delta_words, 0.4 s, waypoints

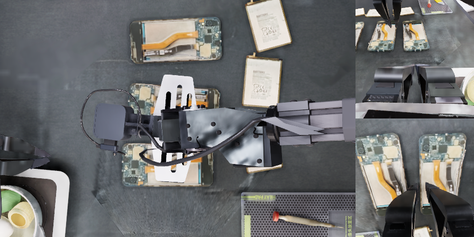R -29 823 1, -19 98 0, 8 1 100, 9. L -221 782 -42, 86 49 -9, -10 1 -99, 0. Camera 865, -2 100 2, 100 2 0

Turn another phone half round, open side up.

R right 2 down 11 away 1 tipaway 0 close 1 L right 0
